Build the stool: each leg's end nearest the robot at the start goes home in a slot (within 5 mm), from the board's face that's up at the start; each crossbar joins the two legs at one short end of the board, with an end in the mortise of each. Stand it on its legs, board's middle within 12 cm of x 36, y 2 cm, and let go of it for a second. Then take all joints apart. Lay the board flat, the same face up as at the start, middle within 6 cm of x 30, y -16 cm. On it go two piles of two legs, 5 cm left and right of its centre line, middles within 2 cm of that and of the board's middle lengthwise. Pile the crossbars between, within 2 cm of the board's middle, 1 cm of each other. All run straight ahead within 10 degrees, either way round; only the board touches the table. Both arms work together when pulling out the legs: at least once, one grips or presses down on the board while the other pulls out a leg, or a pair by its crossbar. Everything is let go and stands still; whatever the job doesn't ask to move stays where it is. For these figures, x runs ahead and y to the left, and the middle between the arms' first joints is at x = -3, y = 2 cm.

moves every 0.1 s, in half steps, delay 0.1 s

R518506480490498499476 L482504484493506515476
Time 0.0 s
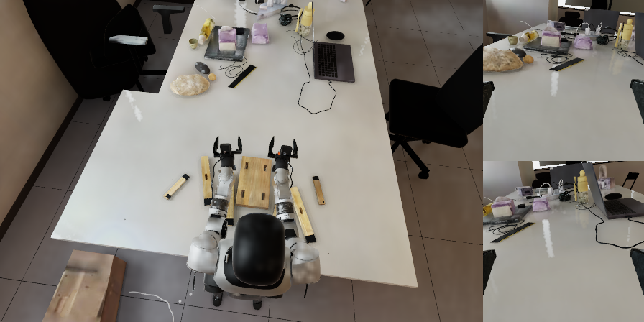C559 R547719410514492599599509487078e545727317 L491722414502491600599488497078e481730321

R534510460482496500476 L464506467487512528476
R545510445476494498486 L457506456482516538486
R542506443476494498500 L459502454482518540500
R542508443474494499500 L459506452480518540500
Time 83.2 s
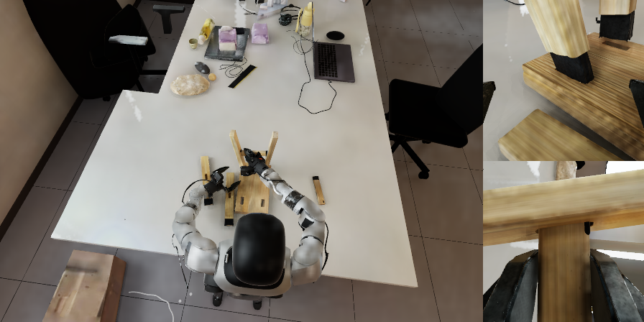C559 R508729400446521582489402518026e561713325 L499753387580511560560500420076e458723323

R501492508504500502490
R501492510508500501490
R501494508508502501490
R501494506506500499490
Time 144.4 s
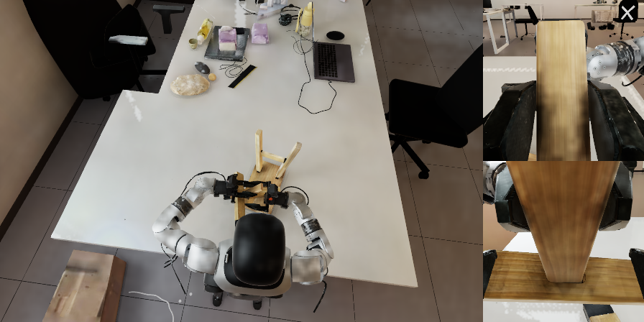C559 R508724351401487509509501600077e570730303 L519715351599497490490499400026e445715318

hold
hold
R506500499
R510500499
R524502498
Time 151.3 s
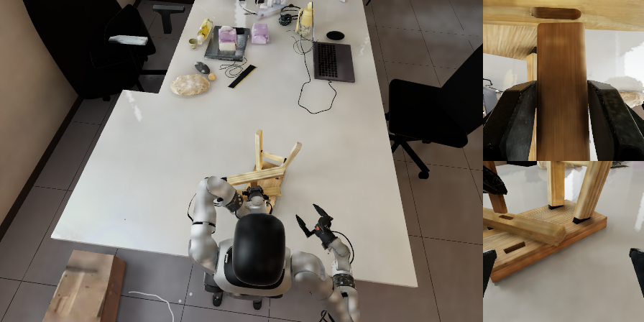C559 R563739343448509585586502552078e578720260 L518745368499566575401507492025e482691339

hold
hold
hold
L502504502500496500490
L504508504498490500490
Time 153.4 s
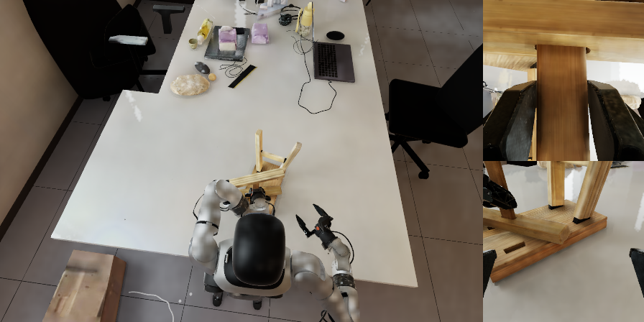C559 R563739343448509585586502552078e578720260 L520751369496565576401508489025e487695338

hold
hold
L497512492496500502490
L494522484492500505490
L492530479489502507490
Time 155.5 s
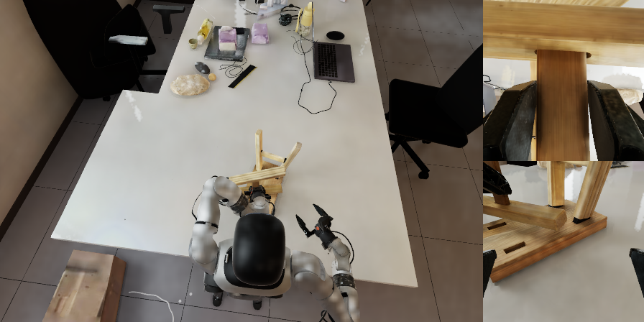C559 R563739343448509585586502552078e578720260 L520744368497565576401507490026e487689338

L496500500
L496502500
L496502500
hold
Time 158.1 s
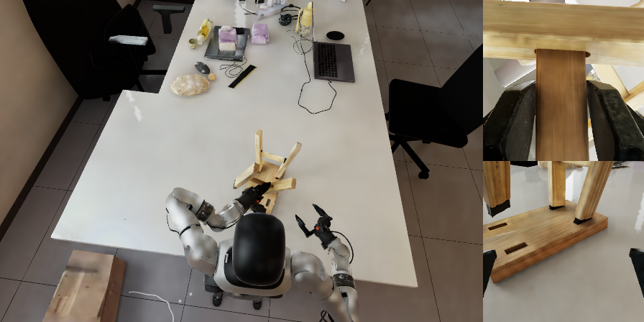C559 R561739343449508585586502552078e577722260 L530721360574516565461589524026e455701332

R432532505 L520486482488528463490
R446524504 L515486486493520473490
R442526502 L515486488494518477490
R440528502 L513490489494516479490
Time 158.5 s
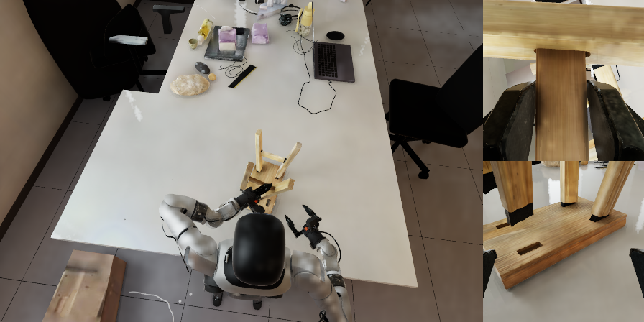C559 R553743344449508586586501551078e574725260 L532721358583507556477595522026e451703329

R432528503 L509494489492516479490
R454520501 L505492491496510484490
R460516500 L505496493497508490490
R464516500 L506498495499506492490
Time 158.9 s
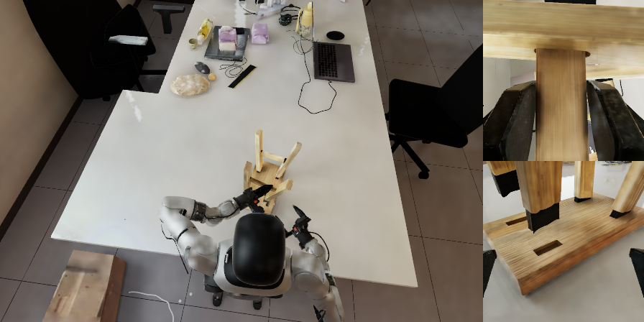C559 R545747345449508586586501551078e570728261 L533721357587503550486597519026e450704328

R462516500 L505500493499504492490
R466516498 L505498493499504492490
R470512497 L505496491499504492490
R474510499 L505496493499504494490
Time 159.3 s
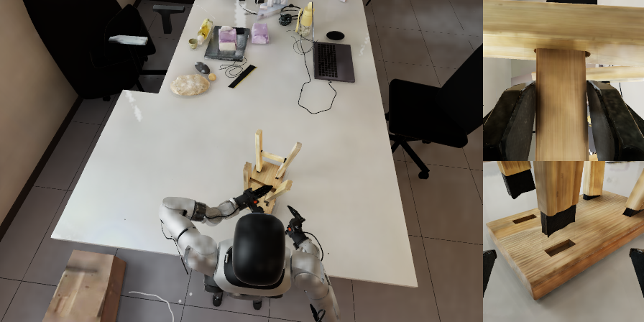C559 R540749345449509586586501551078e568730261 L533723357587502549488598518026e450705328

R476510498 L505498491499504494490
R476510498 L505496491499504494490
R474510499 L505498491499504494490
R478504498 L505496491499504494490
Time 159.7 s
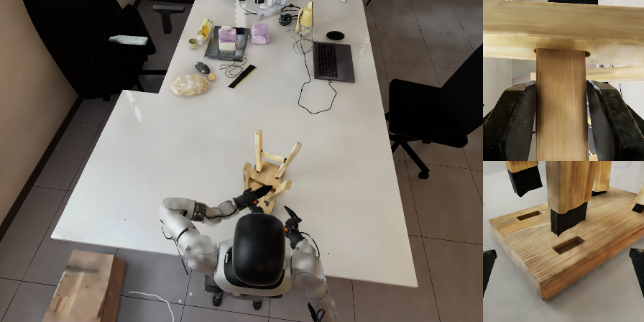C559 R537751345449509585586501551078e567731262 L533724357588501548489598518026e451705328

R484502498 L505496491499504494490
R488500497 L505494491499504494490
R490500497 L505492493
R490500497 L505492491
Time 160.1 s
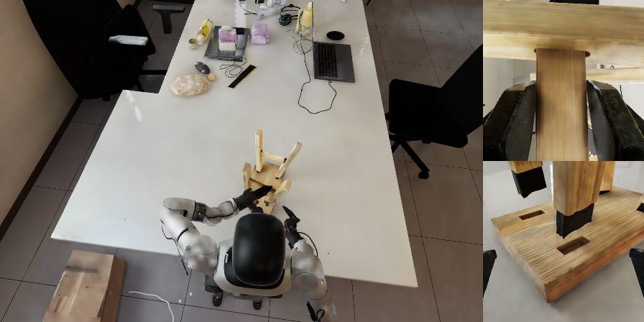C559 R537751345449509585586501551078e566731262 L533724357588500548490598519026e451706328

R490498497 L505492491
R492498497 L505492493
R494498499 L504492496
L502494498
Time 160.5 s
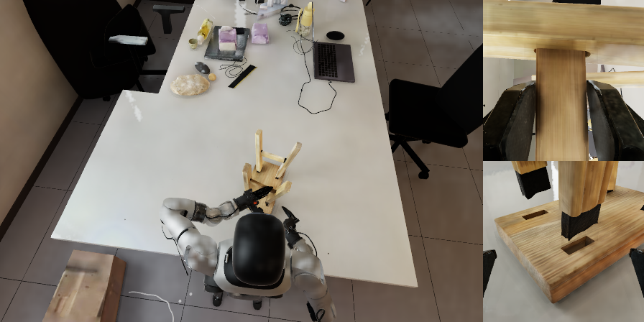C559 R536751345448509585585501552078e566732262 L533723356588499547492598518026e451706328

hold
hold
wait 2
L498506498502498500490
L496512496
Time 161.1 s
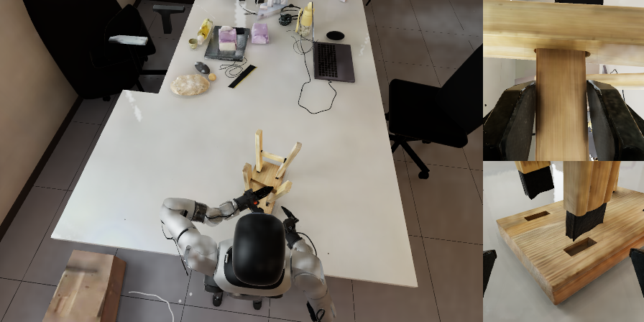C559 R535751345448509585585501552078e566732262 L533723356588498547492598518026e451706328

L496512496504496500490
L498512496
L498512498
L498512498
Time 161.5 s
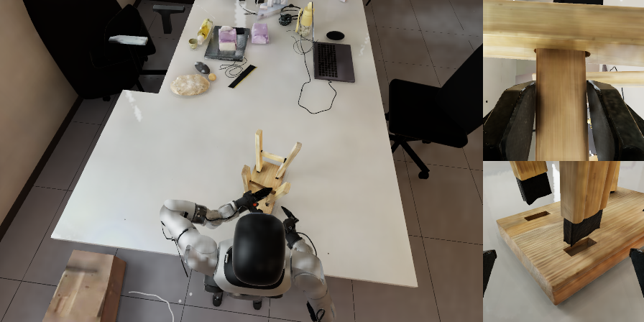C559 R535751345448509585585501552078e566732262 L533725356588497548493598519026e451708327

L500512498
L502510498
L502510500
L502510498
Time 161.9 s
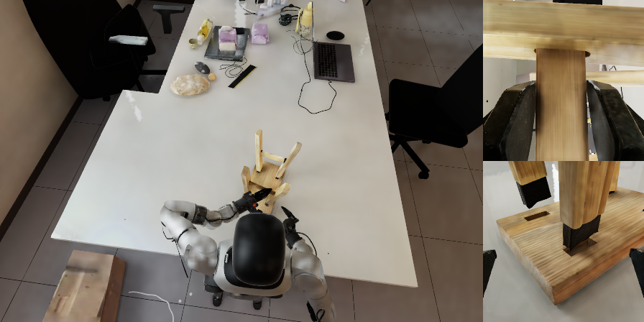C559 R535751345448509585585501552078e566732262 L532726356587497548493598519026e451709327

L500510500
L502510498
L502512498
L502516498
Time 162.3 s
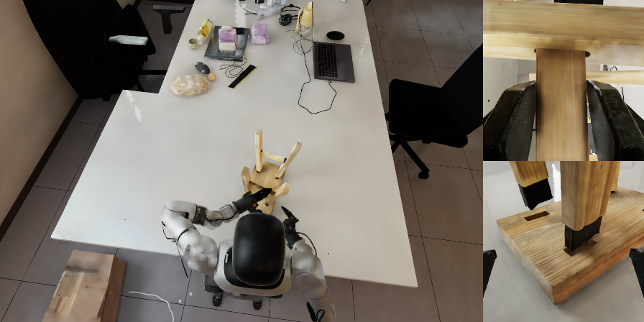C559 R535751345448509585585501552078e566732262 L533726356587496548493598520026e451709327

L500516498
L500518500
L498518500
L498516500
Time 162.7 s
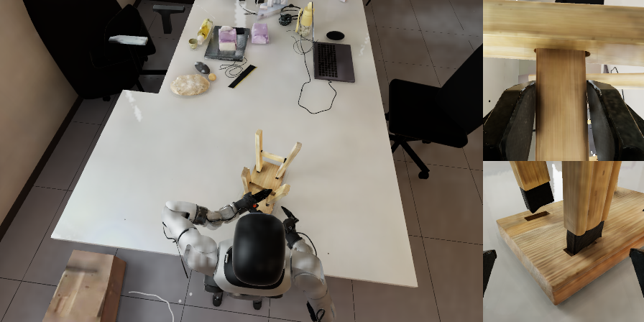C559 R535751345448509585585501552078e566732262 L533727355588495548494598520026e452710327

L498514500
L500500500500500500490
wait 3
L500504500
L500506500
L500508500
L500510500498500502490
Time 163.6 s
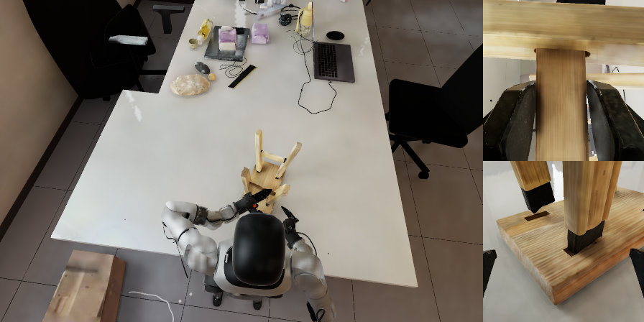C559 R535751345448509585585501552078e566732262 L533727355588494548495598521026e452710327

L500510500
L500512498499500506490
L498514498499500506490
L498516498499500506490
L498516500497500506490
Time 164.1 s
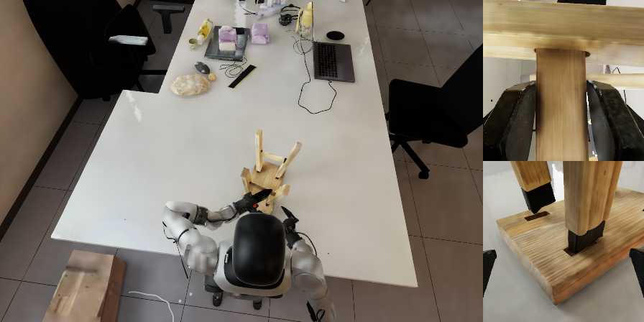C559 R535751345448509585585501552078e566732262 L533727355588494548495598521026e452710327

L500500500500500500490
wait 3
L502502498498500502490
L502500496496500502490
L501500494492500503490
L499500492490500505490
L497500494494500503490
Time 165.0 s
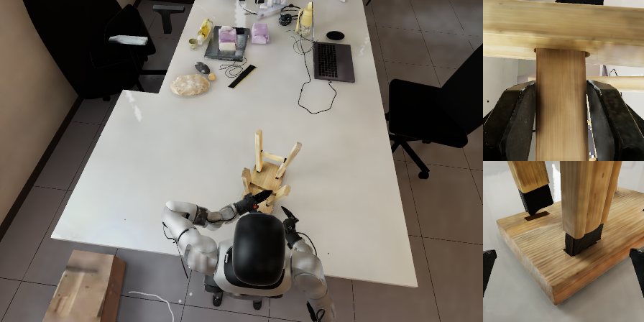C559 R535751345448509585585501552078e566732262 L533727354588497548494598518026e452710327

hold
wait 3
L500504498
L500508500
L498512502
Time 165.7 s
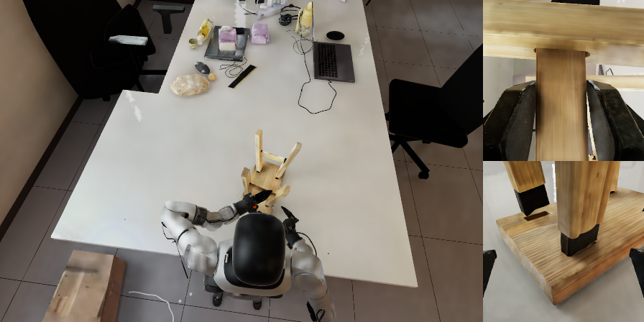C559 R535751345448509585585501552078e566732262 L533727354588498548493598517026e451709327

L498516504
L500514502
L500510502
L500506500
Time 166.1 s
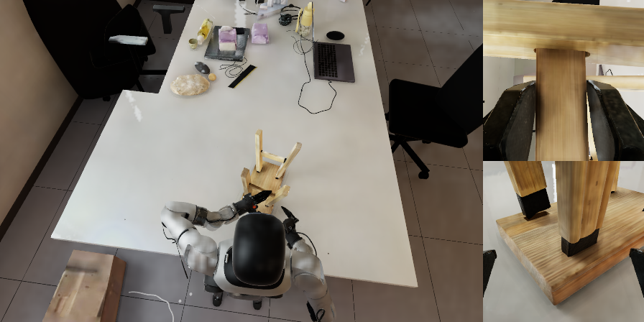C559 R535751345448509585585501552078e566732262 L533728355588498548493598517026e451710327

L500506500
L500506500
L500504500
L500504500
hold
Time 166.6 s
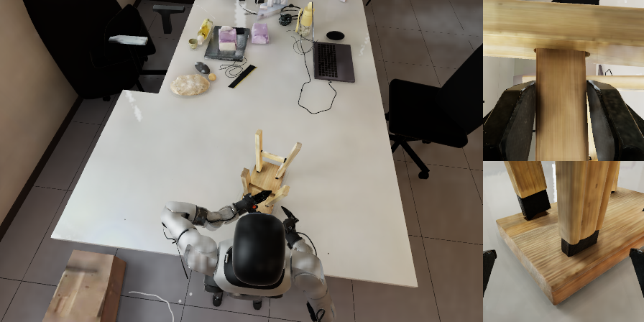C559 R535751345448509585585501552078e566732262 L533729355588498548493598517026e451710327

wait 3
L498500498500508500490
L498500498502516498490
L496498500502514498490
L494498501500508496490
L492498503
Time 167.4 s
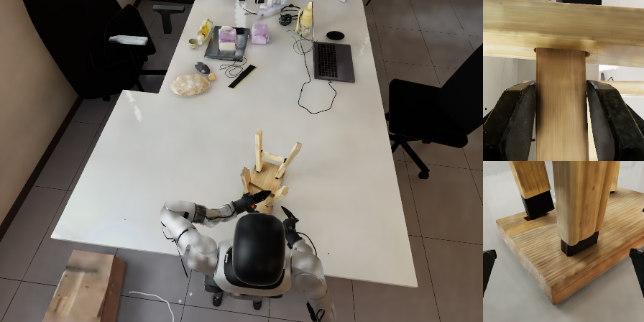C559 R535751345448509585585501552078e566732262 L532729355591496542496598518026e451708327

L492498503498502496490
L492498505497502494490
L492498505497500494490
L492498505497500494490
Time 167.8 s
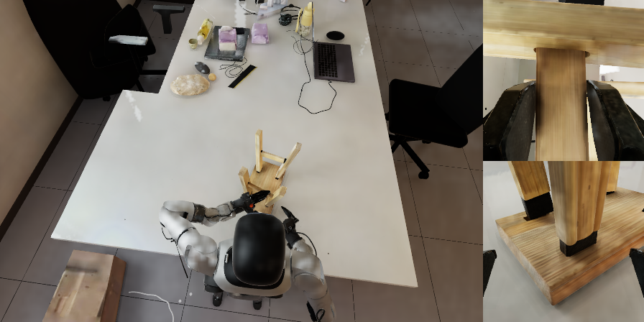C559 R535751345448509585585501552078e566732262 L531729355591494541499599516026e450708327

L492498505
L492498505497500494490
L492498505497500494490
L492498505497500494490
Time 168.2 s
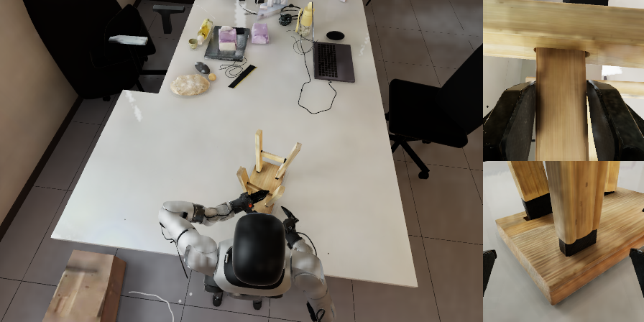C559 R535751345448509585585501552078e566732262 L530729355591492540501599516026e450708326

L500500500500500500490
L500500500
hold
hold
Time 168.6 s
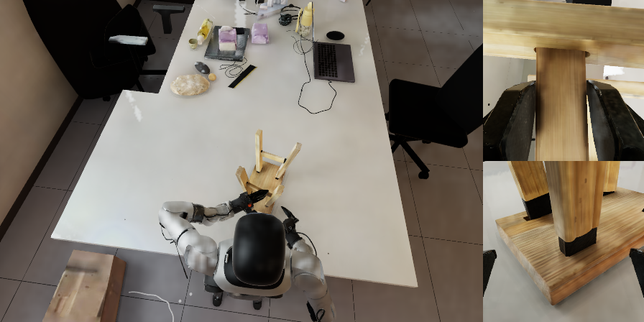C559 R535751345448509585585501552078e566732262 L530729355591491540503599516026e450709326

hold
L498500502498498500490
L496500504496494500490
L498500502496484500490
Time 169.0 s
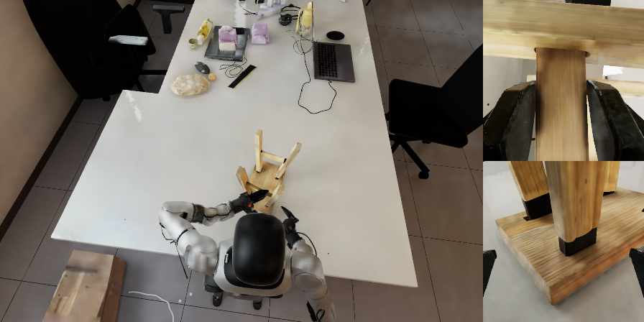C559 R535751345448509585585501552078e566732262 L530729355591491541502599515026e450709326

L500498500494476503490
L500498502496482502490
L500498500500492502490
hold
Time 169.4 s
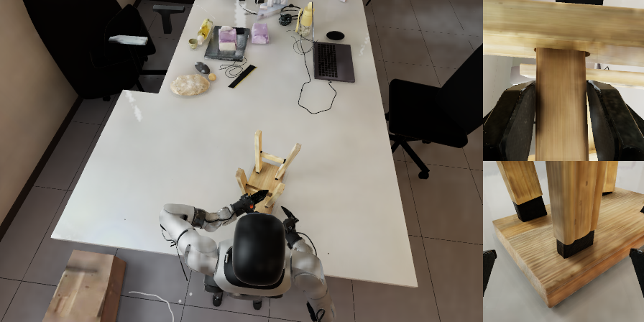C559 R535751345448509585585501552078e566732262 L530729355586494550500599511026e450711325

hold
hold
hold
hold
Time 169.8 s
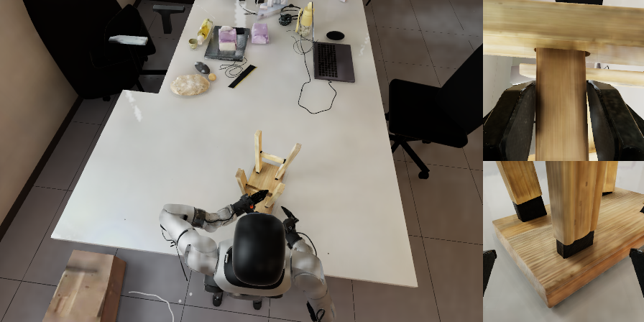C559 R535751345448509585585501552078e566732262 L530729355586494550499599512026e450711325

hold
L500500500
L500504502500500498490
L498508502
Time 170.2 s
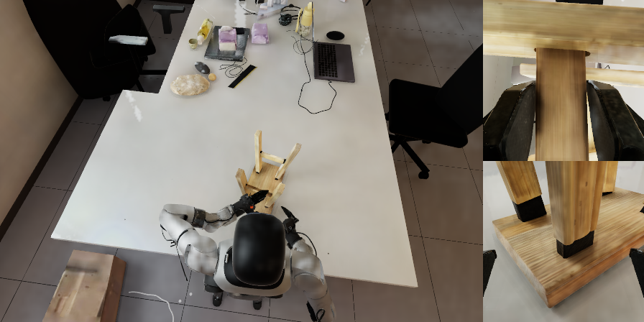C559 R535751345448509585585501552078e566732262 L530729355586494551500599513026e450711325

L498510502498500496490
L498508502
L498506504
hold
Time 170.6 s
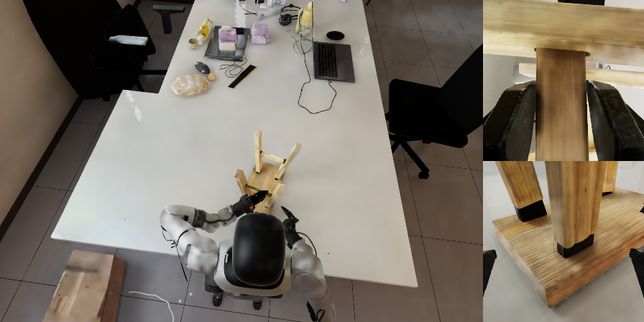C559 R535751345448509585585501552078e566732262 L530730355586493550501599512026e450712325

hold
hold
hold
L502504496502500496490
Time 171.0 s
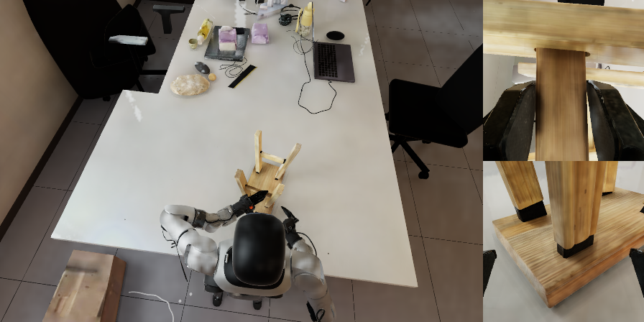C559 R535751345448509585585501552078e566732262 L530730355586493550501599512026e450712325

L503506490503502494490
L501514492502500496490
L499520492498500500490
L497528494495500507490
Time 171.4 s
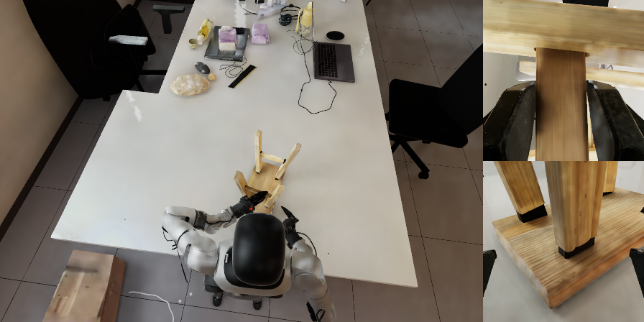C559 R535751345448509585585501552078e566732262 L530731355585489551504599513026e451714324

L493538495489498513490
L489548495486498518490
L487554495484496520490
L486562497482496522490
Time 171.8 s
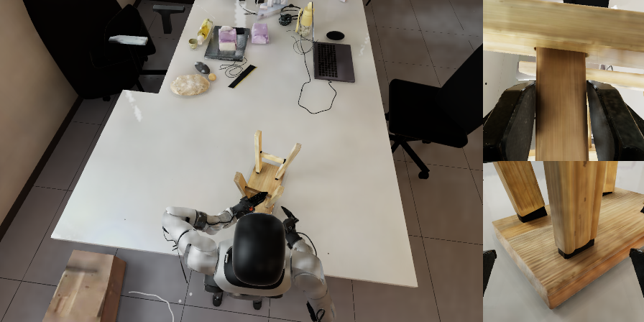C559 R535751345448509585585501552078e566732262 L530732355585489551505599513026e451714324

L482570498478494524490
L482574500478494524490
L482570502478494522490
L486568505478494520490
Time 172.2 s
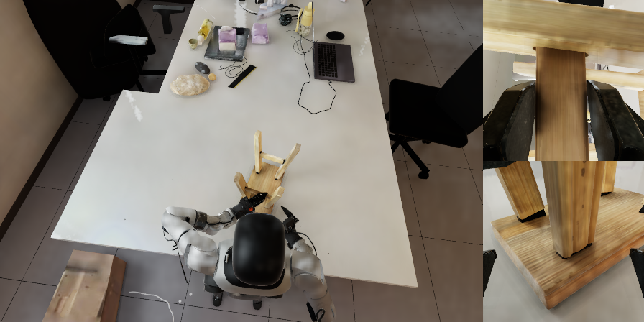C559 R535751345448509585585501552078e566732262 L530733355585492552503599512026e451714324

L489564507478496518490
L490560503477496514490
L490556497477496512490
L487554491479496512490
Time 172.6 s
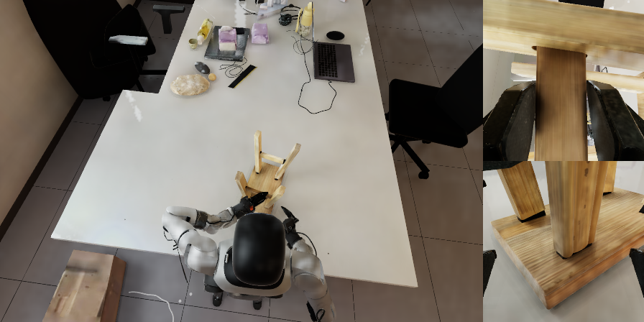C559 R535751345448509585585501552078e566732262 L530733355586491551504599510026e452714324

L485552488481496512490
L489536487489498509490
L493518491497500506490
L499502492504502504490
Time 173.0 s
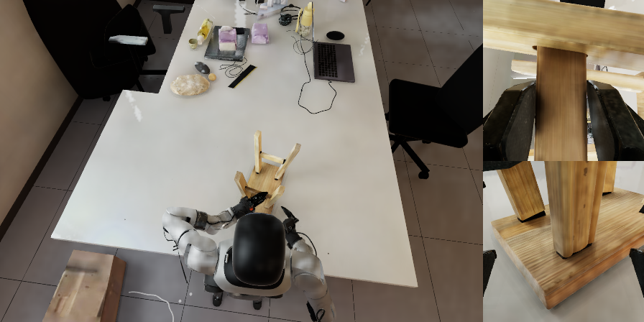C559 R535751345448509585585501552078e566732262 L530733355585491552505599510026e451715324

L503488494512504499490
L503492494508504499490
L502494496506504499490
L502496496
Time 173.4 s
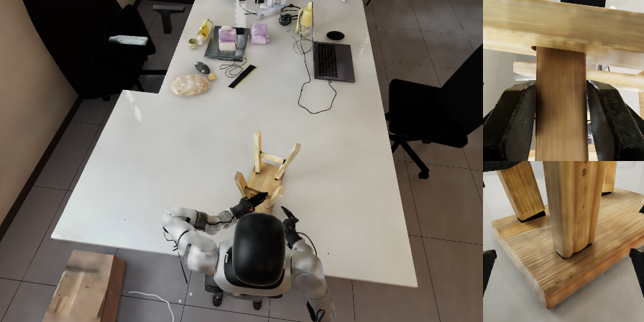C559 R535751345448509585585501552078e566732262 L530733355585491551504599512026e451715324

L502496496
L502496496
L502496496
L502496496
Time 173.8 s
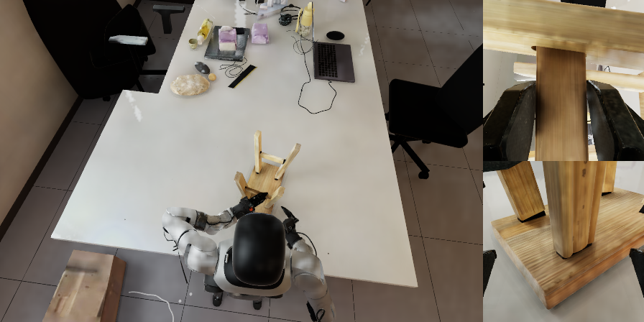C559 R535751345448509585585501552078e566732262 L530733355586490551504599512025e451715324

L502496498
hold
hold
hold
R510484501504502500460 L498500500500500500515
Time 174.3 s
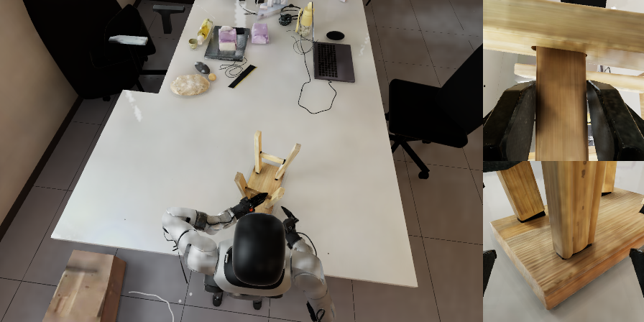C559 R535751345448509585585501552078e566731262 L530733354586490550504599513025e451715324

R518468500506502501460 L496502498498500500515
R524454502506504503460 L479504488498500500512
R524452504507504505460 L458516482
R521458508507504505468 L437522476496494502500
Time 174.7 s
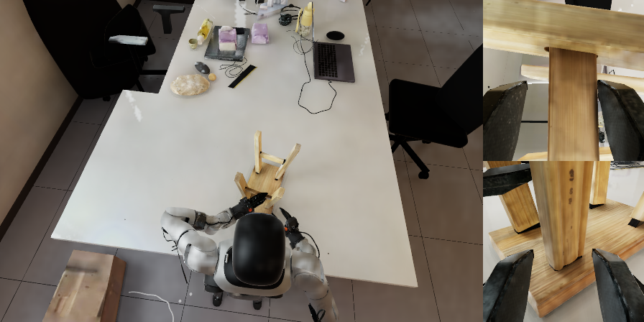C559 R538746345449506586586500551025e567730261 L528732353586488549506599514039e450714323

R517466510504504504485 L427528477496490502500
R513476509 L440526480494492503500
R507478509502502502500 L438530498496484504500
R505480510 L431536513494478505500
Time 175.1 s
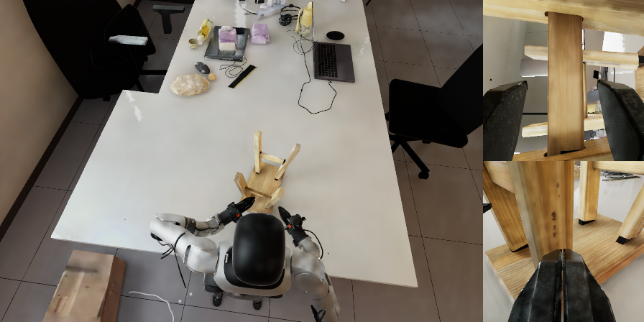C559 R540740346450502586586500550000e569729261 L517734350584487553506599515039e443712318

R505482510502502502500 L432540519494474505500
R501486512 L433540537495472507500
R499488514 L435538551496472504500
R499490512502500502500 L441536550495474507500
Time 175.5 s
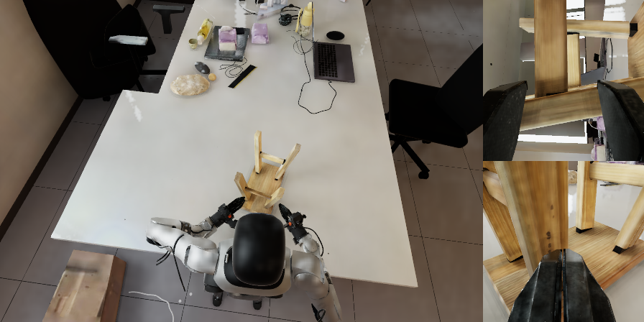C559 R540738348450501587587500550000e569729262 L508737353578486561505598517039e441711315

R493494513 L460532556492480505500
R488498515 L480526562492486505500
R483502514 L503522552492488505500
R485504510 L519520532494490505500
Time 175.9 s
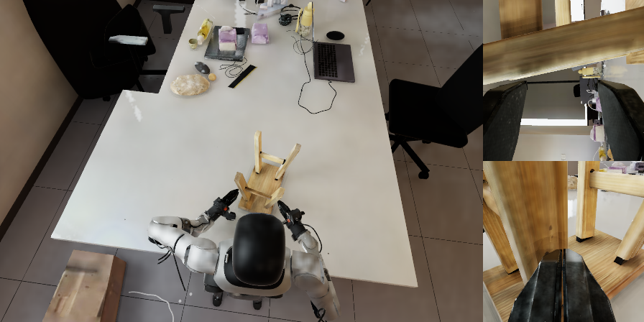C559 R538736350450499587587500550000e569731264 L503739362572486568503598517039e442712316

R474502501498494500500 L536514498494504501500
R463494496502488500500 L548506475494516497500
R457490488502482502500 L546502463493524495500
R450488483504476502500 L546502455493528493500
